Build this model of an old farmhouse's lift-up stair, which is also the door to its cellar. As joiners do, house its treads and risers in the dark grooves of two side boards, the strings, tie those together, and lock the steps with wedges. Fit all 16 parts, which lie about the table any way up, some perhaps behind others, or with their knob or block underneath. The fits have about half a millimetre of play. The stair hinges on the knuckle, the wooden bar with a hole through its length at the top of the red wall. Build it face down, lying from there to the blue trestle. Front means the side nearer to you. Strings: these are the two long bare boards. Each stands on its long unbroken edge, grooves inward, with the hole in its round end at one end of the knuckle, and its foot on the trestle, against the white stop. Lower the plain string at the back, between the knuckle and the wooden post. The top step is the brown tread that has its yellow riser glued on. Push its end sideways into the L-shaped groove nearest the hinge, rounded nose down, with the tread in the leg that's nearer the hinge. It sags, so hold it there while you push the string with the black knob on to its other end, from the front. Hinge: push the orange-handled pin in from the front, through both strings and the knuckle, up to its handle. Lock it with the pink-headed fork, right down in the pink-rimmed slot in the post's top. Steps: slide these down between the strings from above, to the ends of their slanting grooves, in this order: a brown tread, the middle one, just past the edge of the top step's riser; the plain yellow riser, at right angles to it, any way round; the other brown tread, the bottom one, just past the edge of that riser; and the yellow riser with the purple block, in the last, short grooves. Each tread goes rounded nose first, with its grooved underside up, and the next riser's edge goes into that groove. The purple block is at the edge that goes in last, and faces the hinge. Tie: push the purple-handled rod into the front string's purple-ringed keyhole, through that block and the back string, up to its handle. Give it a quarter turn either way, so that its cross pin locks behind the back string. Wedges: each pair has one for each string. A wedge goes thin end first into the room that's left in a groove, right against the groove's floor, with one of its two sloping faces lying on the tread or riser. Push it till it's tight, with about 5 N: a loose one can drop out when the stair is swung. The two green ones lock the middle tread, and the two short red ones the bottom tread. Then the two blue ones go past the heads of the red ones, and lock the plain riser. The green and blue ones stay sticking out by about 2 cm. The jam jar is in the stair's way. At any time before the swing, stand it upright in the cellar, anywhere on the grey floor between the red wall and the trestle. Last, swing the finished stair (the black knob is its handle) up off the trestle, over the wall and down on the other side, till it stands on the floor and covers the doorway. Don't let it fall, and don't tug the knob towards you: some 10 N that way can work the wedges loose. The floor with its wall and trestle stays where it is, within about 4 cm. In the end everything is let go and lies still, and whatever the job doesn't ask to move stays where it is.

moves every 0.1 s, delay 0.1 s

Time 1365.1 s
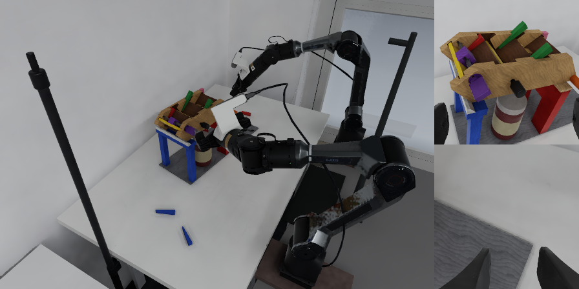C539 R518662525445581521526492596032 L499628418461529587586479546088

R523526508494505493500 L506499503502503499500
R526529508493506492500 L506499503502503499500
R533535510492508490500 L505500502
R535536509492508490500 L504500502
